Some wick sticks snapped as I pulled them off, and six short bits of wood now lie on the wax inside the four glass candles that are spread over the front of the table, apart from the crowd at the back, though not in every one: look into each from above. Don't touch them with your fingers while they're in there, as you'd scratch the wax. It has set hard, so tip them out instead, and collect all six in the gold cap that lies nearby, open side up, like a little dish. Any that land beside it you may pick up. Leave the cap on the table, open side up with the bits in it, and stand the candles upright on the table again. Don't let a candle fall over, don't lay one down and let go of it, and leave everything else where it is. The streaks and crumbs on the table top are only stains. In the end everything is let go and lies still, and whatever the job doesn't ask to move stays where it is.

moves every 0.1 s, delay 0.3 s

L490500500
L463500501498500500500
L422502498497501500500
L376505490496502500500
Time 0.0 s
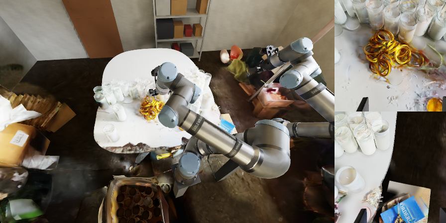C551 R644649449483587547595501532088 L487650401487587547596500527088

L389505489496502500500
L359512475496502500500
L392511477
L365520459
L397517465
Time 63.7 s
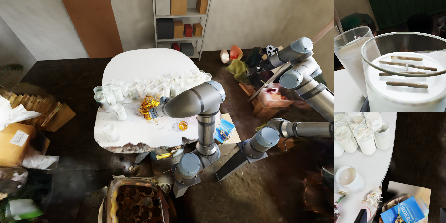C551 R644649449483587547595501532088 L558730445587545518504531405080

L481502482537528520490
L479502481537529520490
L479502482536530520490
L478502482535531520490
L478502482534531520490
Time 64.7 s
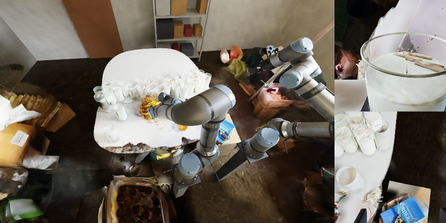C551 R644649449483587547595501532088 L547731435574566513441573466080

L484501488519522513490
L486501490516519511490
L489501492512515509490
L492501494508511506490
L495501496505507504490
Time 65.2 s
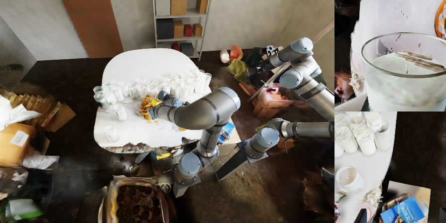C551 R644649449483587547595501532088 L541730431566574512425567502080

L497501497503504502490
L499501498
hold
hold
hold
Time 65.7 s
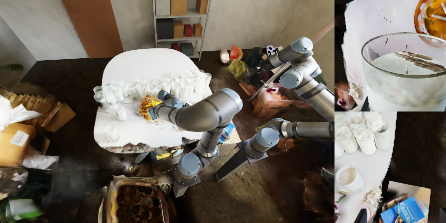C551 R644649449483587547595501532088 L539731430563577512423561517080

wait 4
L500501500503500499490
L500503500505500498490
L500506500513500496490
L500508500519500494490
L500506499525500493490
L500502498529500492490
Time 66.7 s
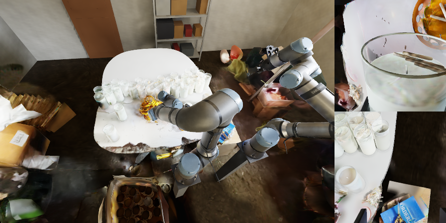C551 R644649449483587547595501532088 L539731429563576513423561518080

L500498496531500491490
L499494493532500491490
L498490490532500491490
L496488488532499491490
L496488488528499492490
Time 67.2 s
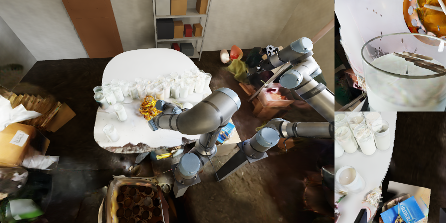C551 R644649449483587547595501532088 L539733429569566531428560534080

L496489489524499493490
L496490490520499494490
L497492491517500495490
L497493492515500495490
L498494493513500496490
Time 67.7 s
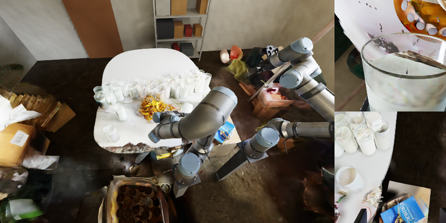C551 R644649449483587547595501532088 L538730425574547548433554551080

L498495493512500496490
L498496494510500496490
L498497494509499497490
L499497495508499497490
L499498496507499497490
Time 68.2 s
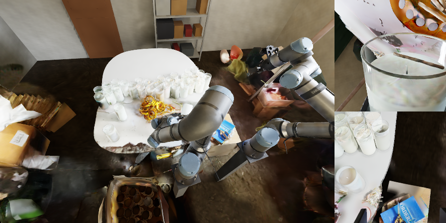C551 R644649449483587547595501532088 L537728423576536554435548559080

L499498496506500498490
L499498497506500498490
L499498497506500498490
L498498497506500498490
L498498497506500498490
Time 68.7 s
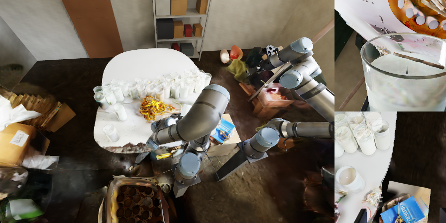C551 R644649449483587547595501532088 L536727421577529557436545562080

L498498497506500498490
L498498497505500498490
L498499498504500498490
L498499498504500498490
L498499498504500499490
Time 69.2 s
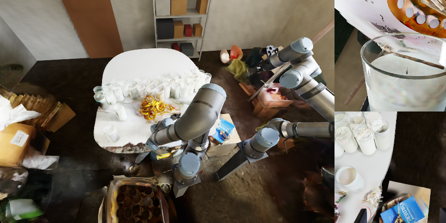C551 R644649449483587547595501532088 L536726420577524559437542565080

L498498497505500499490
L498499498504500499490
L499499498503500499490
hold
hold
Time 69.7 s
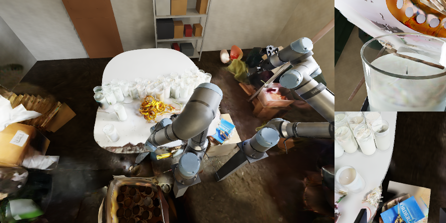C551 R644649449483587547595501532088 L536726419578520560438540567080

hold
hold
hold
hold
hold
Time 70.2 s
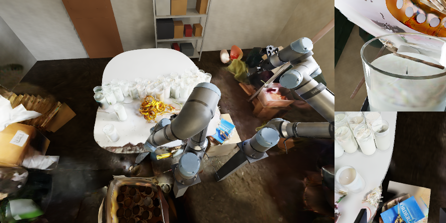C551 R644649449483587547595501532088 L536726419578519560438539568080

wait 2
L499499499502500499490
L499499498504500499490
L499499498504500499490
L499499497505500499490
L499499497505500498490
L499499496505500498490
L499499496505500498490
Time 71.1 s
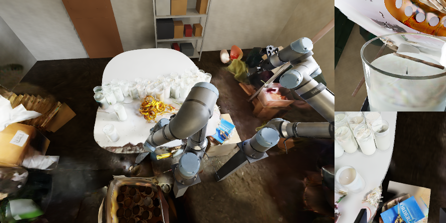C551 R644649449483587547595501532088 L535726418578517560438538569080

L499499496505500498490
L499499496506500499490
L499499496506500499490
L499499496505500499490
L499500496505500498490
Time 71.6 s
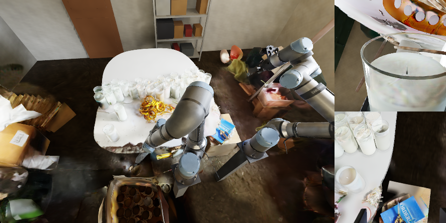C551 R644649449483587547595501532088 L535725417578512561439536571080

L499500495505500498490
L499500495505500498490
L500500496505500499490
L500500497504500499490
L500500498
